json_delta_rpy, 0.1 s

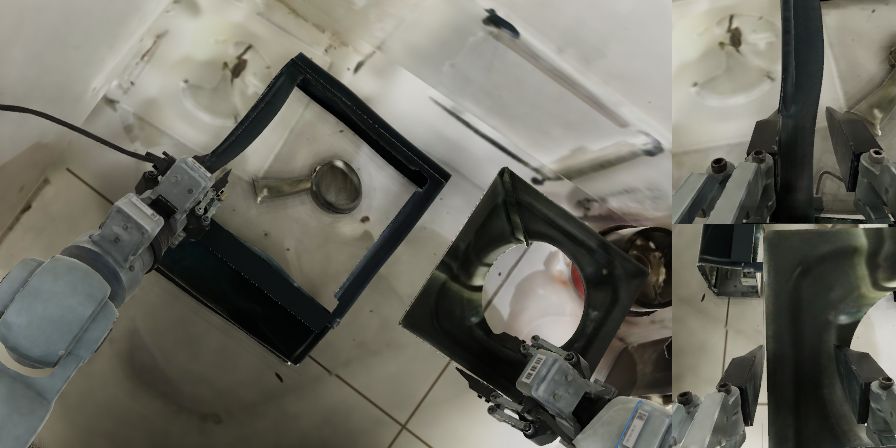R 253 -183 196, 24 53 -82, 91 -42 0, 45. L 424 137 76, 64 -31 -70, -49 -87 -7, 28. Camera 289 53 869, 11 -9 -99, 17 -98 11

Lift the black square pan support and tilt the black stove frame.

{"right": {"grip": 0.00}, "left": {"position": {"x": -3.2, "y": -6.9, "z": 6.2}, "rotation": {"roll": 1.4, "pitch": -0.3, "yaw": 0.1}, "grip": 0.00}}
